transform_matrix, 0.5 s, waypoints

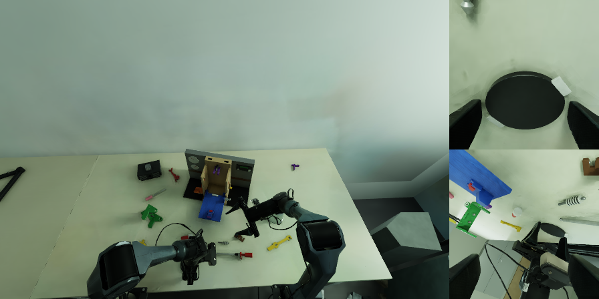R 255 -98 120, -12 83 -54, -82 -39 -42, 82. L 131 91 18, -1 25 -97, -100 -4 0, 83. Camera -54 -41 936, 66 -3 -75, -3 -100 1
right matrix: 0.559 -0.820 -0.122 0.255 -0.395 -0.393 0.830 -0.098 -0.729 -0.415 -0.544 0.120; gripper: 0.082
left matrix: 0.037 -0.999 -0.014 0.131 -0.966 -0.039 0.255 0.091 -0.255 0.004 -0.967 0.018; gripper: 0.083

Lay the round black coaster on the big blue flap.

right matrix: 0.559 -0.819 -0.133 0.253 -0.383 -0.397 0.834 -0.097 -0.736 -0.415 -0.535 0.122; gripper: 0.084
left matrix: 0.041 -0.999 -0.013 0.131 -0.967 -0.043 0.250 0.093 -0.251 0.002 -0.968 0.012; gripper: 0.079
